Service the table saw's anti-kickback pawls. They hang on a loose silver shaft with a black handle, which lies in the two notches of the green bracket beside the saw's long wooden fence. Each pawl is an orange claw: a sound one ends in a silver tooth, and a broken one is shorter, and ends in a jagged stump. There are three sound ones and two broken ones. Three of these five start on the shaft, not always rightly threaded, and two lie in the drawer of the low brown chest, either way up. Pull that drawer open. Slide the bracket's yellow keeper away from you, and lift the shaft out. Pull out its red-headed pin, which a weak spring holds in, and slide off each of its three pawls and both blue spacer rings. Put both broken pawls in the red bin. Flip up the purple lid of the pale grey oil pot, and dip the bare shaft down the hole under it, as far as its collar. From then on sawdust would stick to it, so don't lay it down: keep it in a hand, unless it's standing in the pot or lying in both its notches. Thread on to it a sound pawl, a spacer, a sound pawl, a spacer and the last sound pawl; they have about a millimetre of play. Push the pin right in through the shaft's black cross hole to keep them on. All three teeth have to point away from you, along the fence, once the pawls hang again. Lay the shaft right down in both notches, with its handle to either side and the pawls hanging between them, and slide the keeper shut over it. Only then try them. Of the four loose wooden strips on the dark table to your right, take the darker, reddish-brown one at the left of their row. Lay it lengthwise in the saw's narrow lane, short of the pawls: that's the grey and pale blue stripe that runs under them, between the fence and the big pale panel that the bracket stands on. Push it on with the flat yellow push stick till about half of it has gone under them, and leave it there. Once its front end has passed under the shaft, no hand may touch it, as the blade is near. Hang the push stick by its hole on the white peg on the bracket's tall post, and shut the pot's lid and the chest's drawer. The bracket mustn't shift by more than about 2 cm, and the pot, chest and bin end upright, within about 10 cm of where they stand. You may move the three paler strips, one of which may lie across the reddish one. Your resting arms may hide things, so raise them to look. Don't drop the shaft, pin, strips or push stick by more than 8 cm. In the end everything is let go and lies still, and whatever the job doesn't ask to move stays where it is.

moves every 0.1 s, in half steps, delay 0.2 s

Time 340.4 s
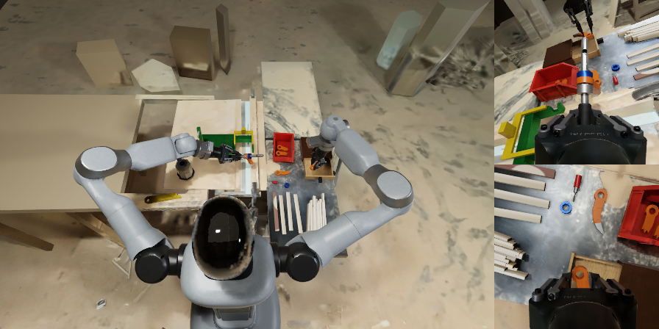C559 R584779414491600500482498598028e620685331 L502769420578559520497537407020e385677351

R378422491503526564490e529526451
R375420487503524564490e529532451
R380422488503524562490
R387428486503522560490
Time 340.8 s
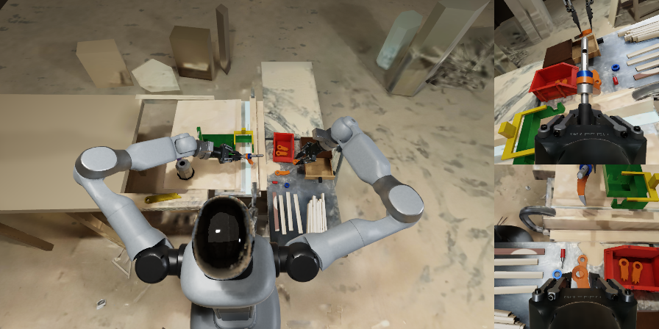C559 R560763413448585507504494600028e626691322 L502769420578559520497537407020e385677351

R395438484501520554490
R413454487500514540490
R426466490500510528490
R450480497501504514490
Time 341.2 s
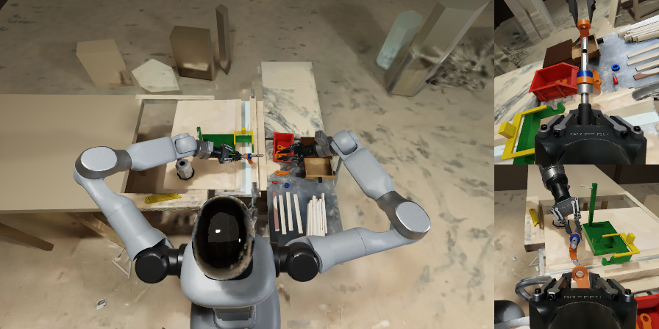C559 R539750411421558520522498597028e631698313 L502769420578559520497537407020e385677351

R468492496
R482494503
R490494499
R496496500
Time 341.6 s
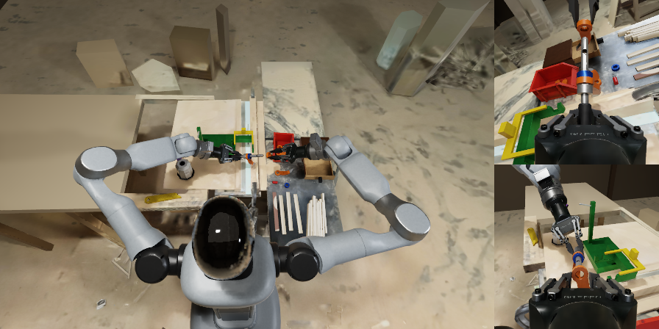C559 R530747411417551522526500597028e631700313 L502769420578559520497537407020e385677351

R496494500
R496494500
R496494500
R498494502
R498494502
R498496500
hold
